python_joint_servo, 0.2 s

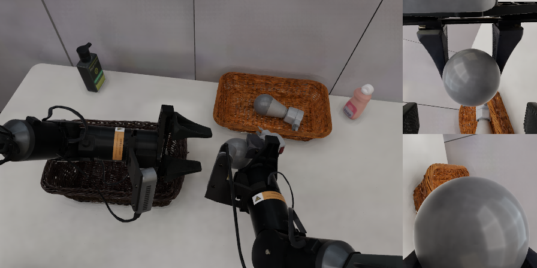R joints 57 90 -27 59 -53 -106, 307 -103 183, 92 21 -33, 37 -15 92, 51. L joints -25 100 -42 68 -55 36, 279 -13 209, 22 -94 -26, -35 17 -92, 74. Camera 0 -57 675, 56 8 -83, 15 -99 0
right.servo_j([0.995, 1.562, -0.464, 1.025, -0.923, -1.850])
right.gripper.move(0.051)
left.servo_j([-0.437, 1.747, -0.738, 1.187, -0.962, 0.628])
left.gripper.move(0.074)

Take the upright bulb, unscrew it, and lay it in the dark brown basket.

right.servo_j([0.995, 1.562, -0.464, 1.025, -0.923, -1.848])
right.gripper.move(0.009)
left.servo_j([-0.507, 1.798, -0.780, 1.111, -0.927, 0.658])
left.gripper.move(0.076)
